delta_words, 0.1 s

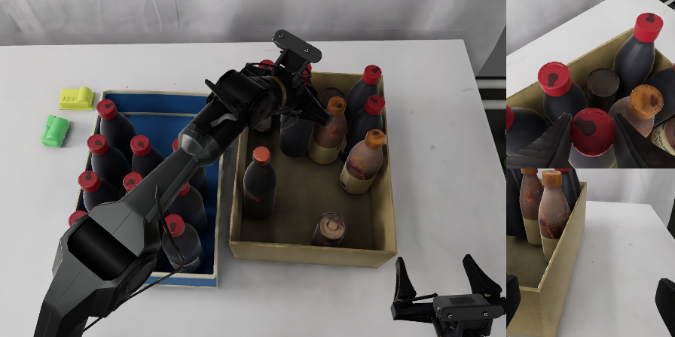R 290 699 190, -4 26 97, 100 -2 5, 100. L 91 640 481, 45 68 57, 78 1 -63, 30. Camera 865, 1 89 46, 100 -1 0

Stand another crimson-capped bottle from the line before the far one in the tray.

R right 0 open 1 L left 8 up 18 near 4 ccw 1 close 30
